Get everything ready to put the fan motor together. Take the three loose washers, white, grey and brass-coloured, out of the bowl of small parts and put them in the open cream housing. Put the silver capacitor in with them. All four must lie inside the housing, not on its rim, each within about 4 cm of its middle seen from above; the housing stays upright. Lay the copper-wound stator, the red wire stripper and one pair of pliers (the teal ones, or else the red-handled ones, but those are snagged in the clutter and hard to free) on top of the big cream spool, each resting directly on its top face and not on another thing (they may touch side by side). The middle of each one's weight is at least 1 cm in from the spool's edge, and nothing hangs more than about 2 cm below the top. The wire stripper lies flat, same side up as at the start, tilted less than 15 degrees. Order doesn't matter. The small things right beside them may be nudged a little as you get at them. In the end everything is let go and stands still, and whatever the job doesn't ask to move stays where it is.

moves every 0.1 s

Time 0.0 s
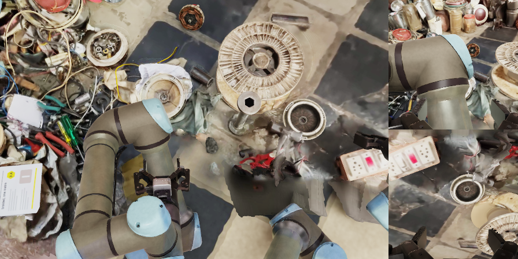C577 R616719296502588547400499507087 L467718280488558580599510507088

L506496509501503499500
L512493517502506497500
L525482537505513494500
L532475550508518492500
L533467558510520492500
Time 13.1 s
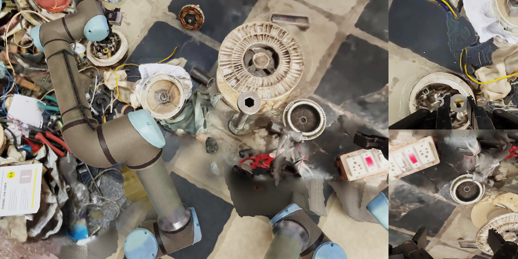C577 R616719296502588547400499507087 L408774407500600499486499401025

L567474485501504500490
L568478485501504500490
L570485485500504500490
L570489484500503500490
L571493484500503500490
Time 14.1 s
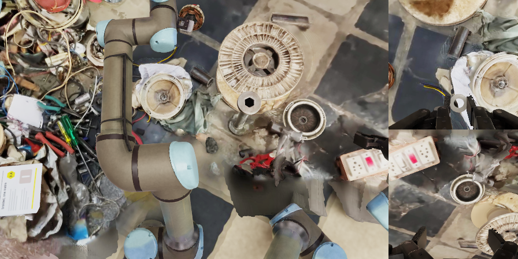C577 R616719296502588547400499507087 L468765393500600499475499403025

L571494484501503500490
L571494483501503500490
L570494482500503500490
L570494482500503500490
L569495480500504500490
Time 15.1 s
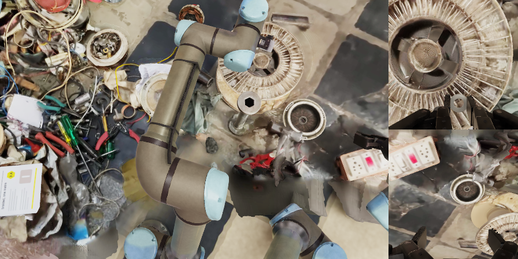C577 R616719296502588547400499507087 L535761373500600500464500407025

L566501470500504500490
L565501469500504500490
L564502466500504500490
L563502464500504500490
L562503462500504500490
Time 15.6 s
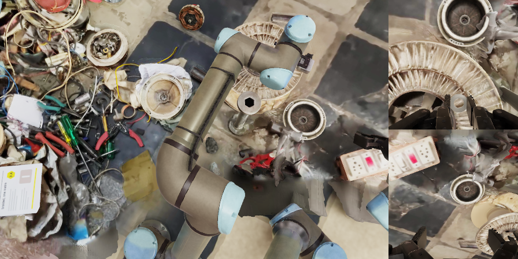C577 R616719296502588547400499507087 L564762357500600500458500409025

L561503462500504500490
L560506461500504500490
L560508462500504500490
L556519464500503501490
L552528466501503502490
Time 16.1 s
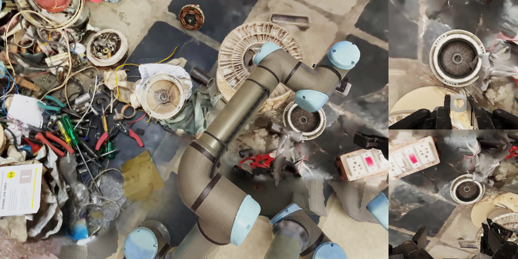C577 R616719296502588547400499507087 L590767340500600500453500412025

L541543473501502503490
L533551479502501503490
L521560486502500503490
L515563488502500504490
L512562491502500505490
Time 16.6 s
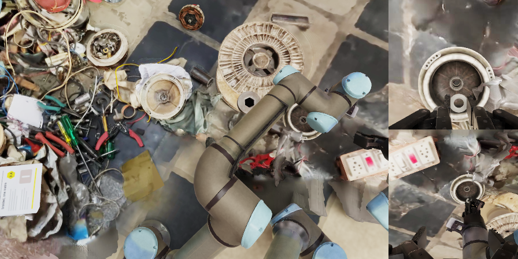C577 R616719296502588547400499507087 L602791332494600503452500412025

L512560491503500507490
L512551492505500509490
L511543492506500511490
L508529496504500507490
L504521498502500504490
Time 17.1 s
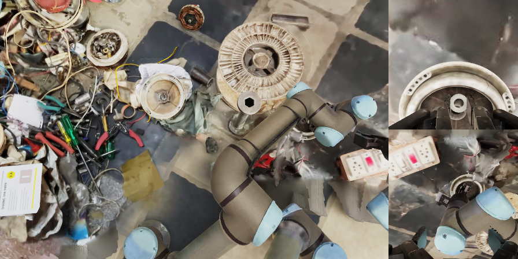C577 R616719296502588547400499507087 L607811329482598510452500412025

L500511500500500500514
L500507499500500500511
L500502499500500500511
hold
hold
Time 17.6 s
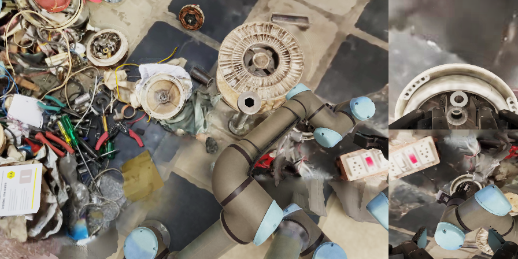C577 R616719296502588547400499507087 L607813329482598510452500412036

hold
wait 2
L499491501499500498500
L497483502497500496500
L492464504495500492500
L489452506495500490500
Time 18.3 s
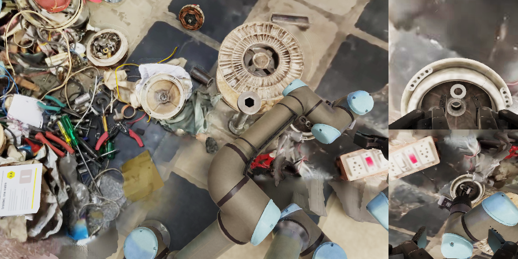C577 R616719296502588547400499507087 L606805329488599506452499412036

L487438508496500491500
L487433509497500493500
L485429511498500495500
L483429513498499495500
L471437520498496496500
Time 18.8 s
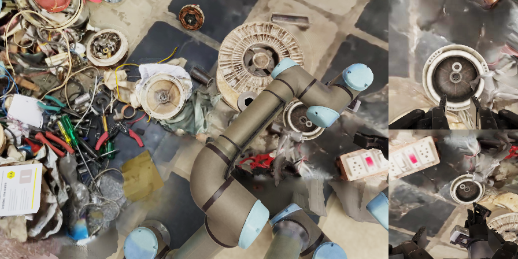C577 R616719296502588547400499507087 L599776334497600501453500412036

L461445526498493497500
L449463533499490498500
L445475536500489499500
L439489539500487499500
L439494539500486500500
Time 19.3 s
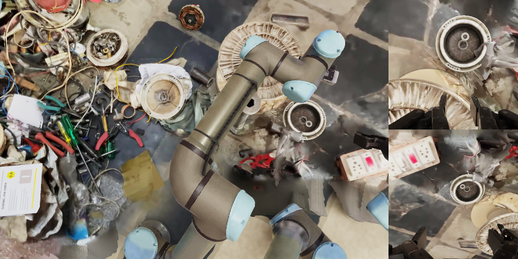C577 R616719296502588547400499507087 L575763350500600499468499405036

L438498539500486500500
L438498538501486500500
L437498537501486499500
L436498535500486500500
L435499532500487500500
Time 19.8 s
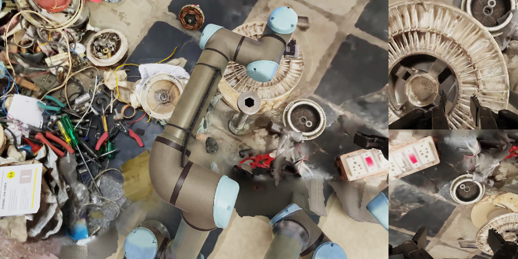C577 R616719296502588547400499507087 L547762367500600499489499401036

L434500530500487500500
L433500528501487500500
L432500527500487500500
L431501525500488500500
L431501524500488500500
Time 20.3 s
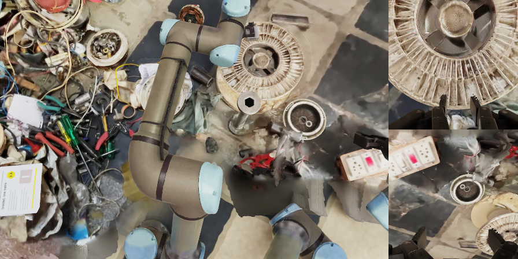C577 R616719296502588547400499507087 L520763379500600499508499400036

L431502521500488500500
L431502520500488500500
L429503518500488500500
L430503518501488500500
L429503516501488500500
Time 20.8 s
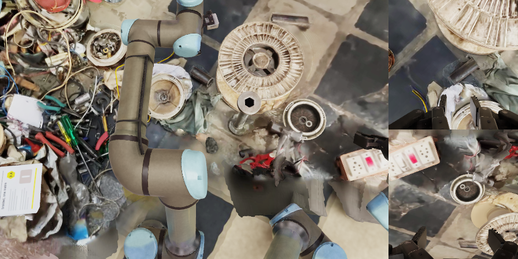C577 R616719296502588547400499507087 L485765389500600500528500404036

L429503516501489500500
L428503515500489500500
L429504516500489500500
L429505516500488500500
L429505516500488500500
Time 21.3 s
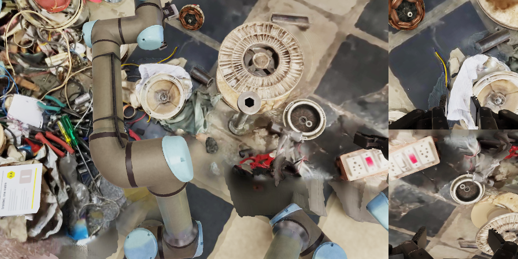C577 R616719296502588547400499507087 L453766397500600500545500411036

L429506515500489500500
L429507516500489499500
L430513515500489499500
L431518515500489500500
L434527514500490500500
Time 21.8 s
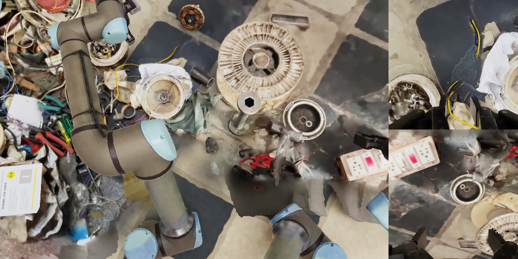C577 R616719296502588547400499507087 L424771403501600500558500419036

L436532515500490500500
L442539513500491500500
L446542512500491500500
L456541509500493500500
L463536508500494500500
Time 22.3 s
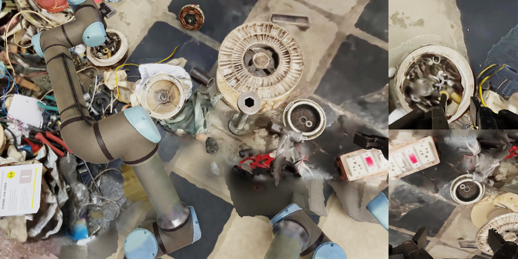C577 R616719296502588547400499507087 L397789410500600500570500428036

L476526505500496500500
L482518504
L491509502
L496504501
hold
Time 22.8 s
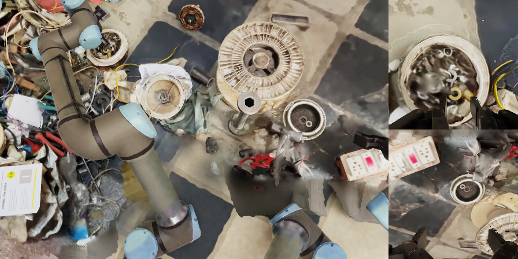C577 R616719296502588547400499507087 L391795411500600500572500430036

hold
L499503500500496500500
L499505500500492500500
L499508501500486500500
L499510500499483500500
L499511500499481500500
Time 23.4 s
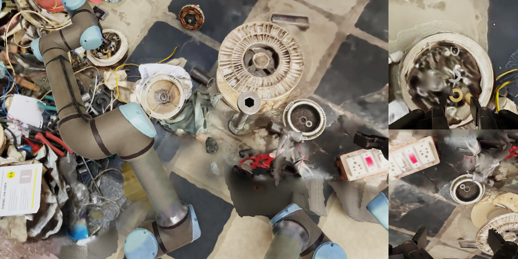C577 R616719296502588547400499507087 L391797411500600500583500444036

L499510500500481500500
L499510501500481500500
L499511501500481500500
L499510501500482500500
L499509501500483500500
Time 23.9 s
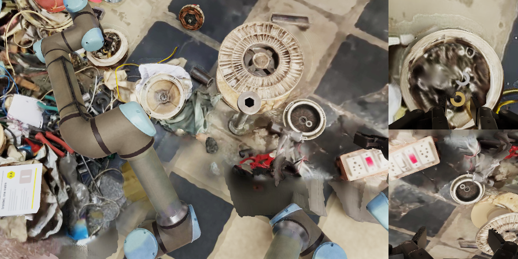C577 R616719296502588547400499507087 L390801412500600500595500468036

L499509500500487500500
L499508500500491500500
L499506500500496500500
L499506500
L499506500
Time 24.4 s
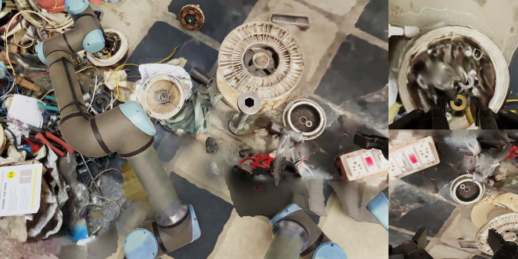C577 R616719296502588547400499507087 L390804412500600500598500481036

L499504500
L499503500
L499503499
L500504499
L500504499
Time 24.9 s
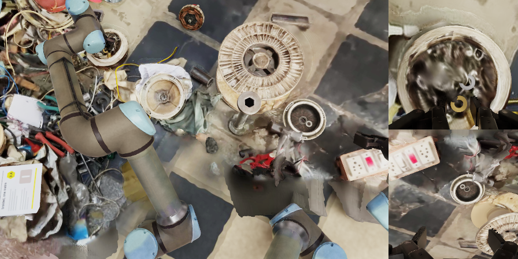C577 R616719296502588547400499507087 L390805412500600500598500481036

L500503500
L500503500
L500504499500500500472
L500504499500500500472
L500504499500500500474
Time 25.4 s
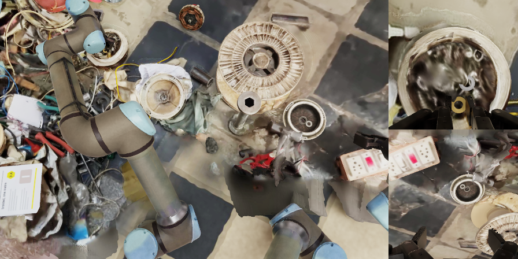C577 R616719296502588547400499507087 L390805412500600501598500481022

L500503497499500500486
L500502498499500500486
L501502497499500499486
L501495499
L500489499
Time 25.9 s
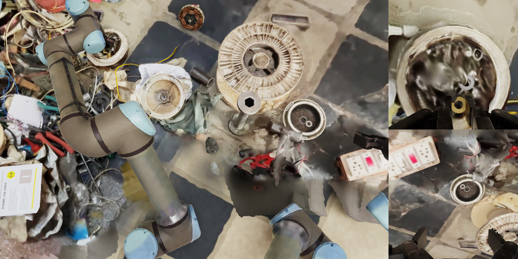C577 R616719296502588547400499507087 L391805412500600500598500481022

L500478499
L499470500
L499472501
L499479500
L499489500
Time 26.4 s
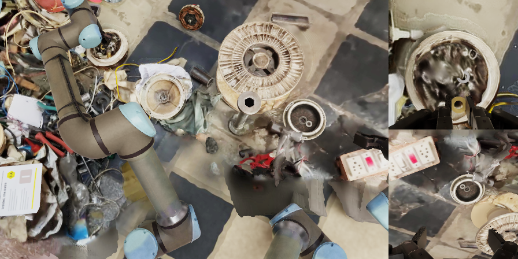C577 R616719296502588547400499507087 L391796412501600500598499481022

L499493500
L499497501
L500497501
L500498500
hold
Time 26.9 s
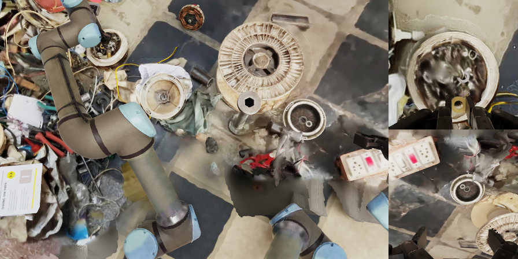C577 R616719296502588547400499507087 L390795412501600500598499481022

hold
L499498500
L500498500
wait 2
L506492499500501500490
L512486497500503500490
L526473494500507500490
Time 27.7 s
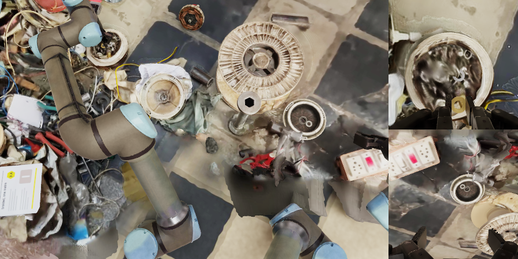C577 R616719296502588547400499507087 L393792411501600500598499479022

L536465492500509500490
L549458489500512500490
L555458487500513500490
L561463485500514500490
L564467485500513500490
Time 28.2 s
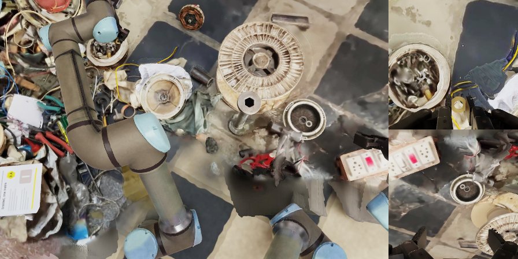C577 R616719296502588547400499507087 L416774406501600500592499461022

L567475484500513500490
L569480484500513500490
L570487484500513500490
L571491484500513500490
L571493484500513500490
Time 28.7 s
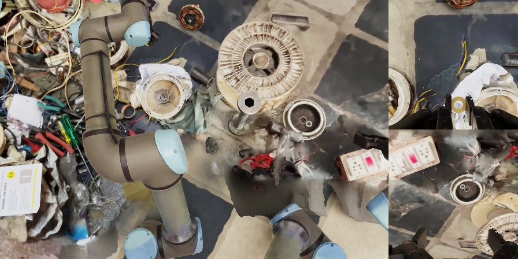C577 R616719296502588547400499507087 L448767398501600500582499443022

L572494483500513500490
L571494484500513500490
L572495483500513500490
L571494484500513500490
L572495482500513500490
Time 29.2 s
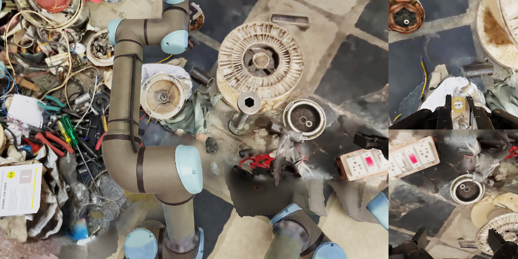C577 R616719296502588547400499507087 L481765390500600499568499427022

L571495482500513500490
L571494481501513500490
L570495480500513500490
L570495479500513500490
L570496478500513500490
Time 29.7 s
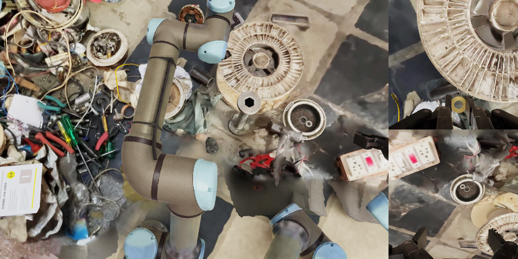C577 R616719296502588547400499507087 L513762381500600500552500415022

L569499476500513500490
L568500474500513500490
L568500473500513500490
L567501470500513500490
L566501469500514500490
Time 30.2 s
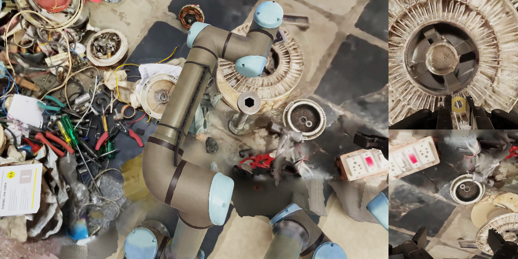C577 R616719296502588547400499507087 L544761368501600500533500406022

L565503466499514501490
L565503465500514501490
L563505463500513500490
L562505462500513500490
L562506462500513500490
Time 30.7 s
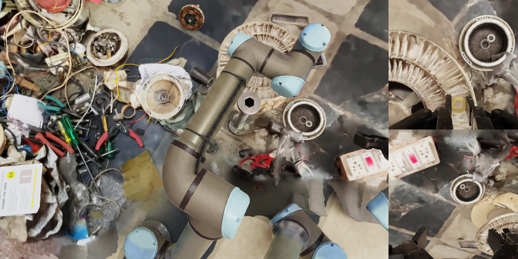C577 R616719296502588547400499507087 L573763351500600500513500401022

L562507461500514501490
L558518464500513501490
L555527466500512501490
L544543475501508502490
L536551481501506503490
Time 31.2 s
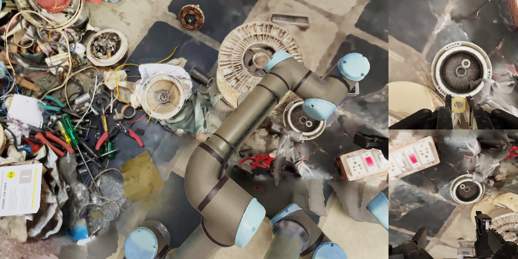C577 R616719296502588547400499507087 L597773336499600501495501400022

L523562490502502504490
L516565493502501504490
L511565498503500506490
L511563500503500507490
L511554503504500509490
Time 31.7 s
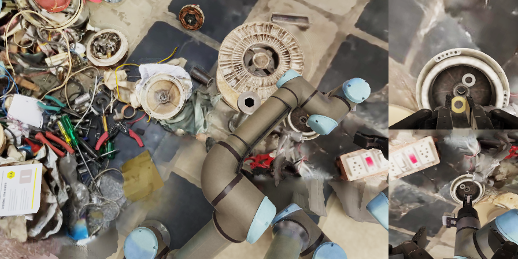C577 R616719296502588547400499507087 L604799334491599505493504400022

L510545506505500511490
L507531505504500508490
L503524503502500504490
L500513500500500500514
L500508500500500501514
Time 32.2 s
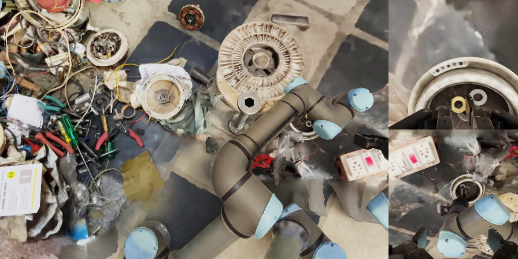C577 R616719296502588547400499507087 L606812336482598510493509401022

L500504499500500501514
L500503500500500500505
L500502500
hold
hold
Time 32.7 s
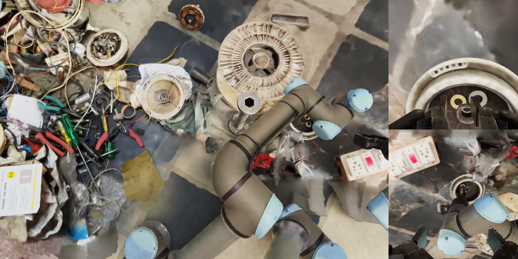C577 R616719296502588547400499507087 L606813335482598510493509401036

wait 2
L498491499499500498500
L497483497498500496500
L494465496496500493500
L493454495495499491500
L490440498495499491500
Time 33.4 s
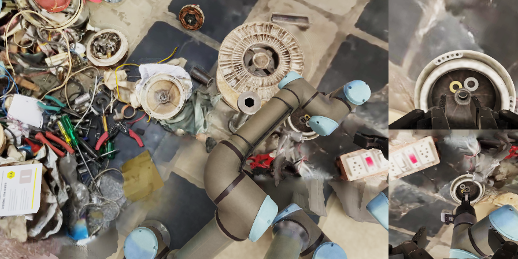C577 R616719296502588547400499507087 L604800334491599505494504400036

L489435500496500493500
L486431504497500495500
L484430506498500496500
L472439515499498497500
L462447522499497497500
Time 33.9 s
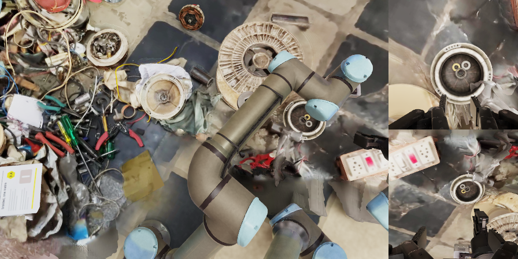C577 R616719296502588547400499507087 L595770338498600501495501400036

L449465530499495498500
L444478533499494499500
L440492537500494500500
L440496538500494500500
L439499537500494500500
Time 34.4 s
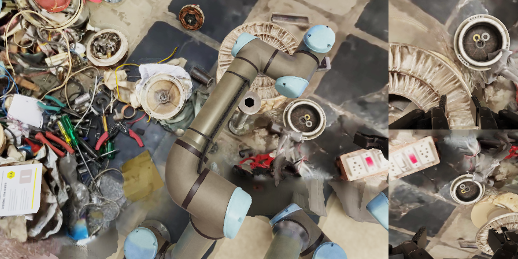C577 R616719296502588547400499507087 L570763354500600500504500400036

L439499537500494500500
L438500535500494500500
L438500535500494500500
L436501533500494500500
L436501532500494500500
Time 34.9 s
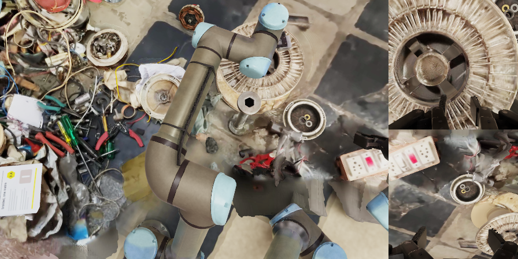C577 R616719296502588547400499507087 L541762370500600500514500401036

L435502529500494500500
L435502528500494500500
L434503527500494500500
L434503526500494500500
L433504525500494500500
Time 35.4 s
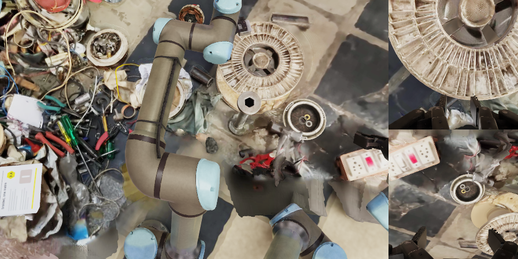C577 R616719296502588547400499507087 L511763383500600500523500403036

L433504524500495500500
L432504523500495500500
L432505521499495500500
L432507521499495500500
L432507521499495500500
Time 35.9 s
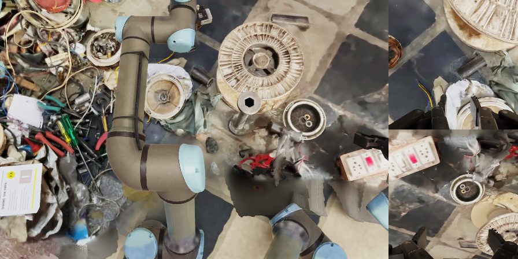C577 R616719296502588547400499507087 L483764392500600500531500405036

L432506521500495500500
L431506520500494500500
L432507520500495500500
L432507521500495500500
L432508521500495499500
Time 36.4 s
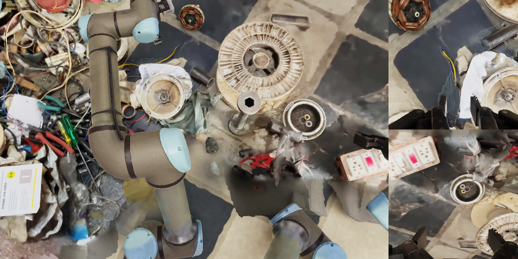C577 R616719296502588547400499507087 L449767403500600500539500408036

L431509520500494499500
L432515520499495500500
L434520520499495500500
L437529519499495500500
L439534518500495500500
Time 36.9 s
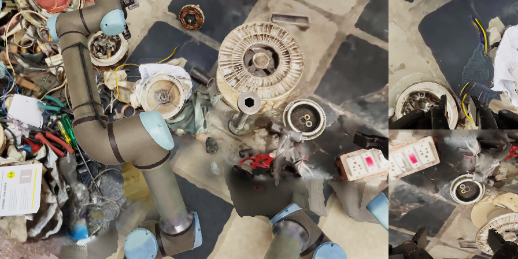C577 R616719296502588547400499507087 L421773411500600500546500411036

L444541517500496500500
L447545515500497500500
L458543512500497500500
L466538510
L477527507499498500500
